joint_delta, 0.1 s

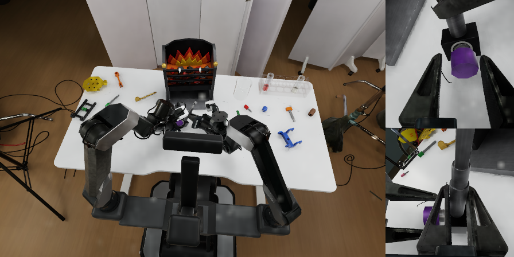R joints 40 140 -48 -81 17 37, 383 41 75, 54 82 -18, 58 -52 -63, 17. L joints -35 115 -45 -22 -3 22, 344 84 61, 53 -42 -74, -78 -58 -23, 39. Camera -163 -15 902, 50 3 -87, 8 -100 1

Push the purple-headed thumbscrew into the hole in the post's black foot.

R500500500500500500483 L512462556449474483501
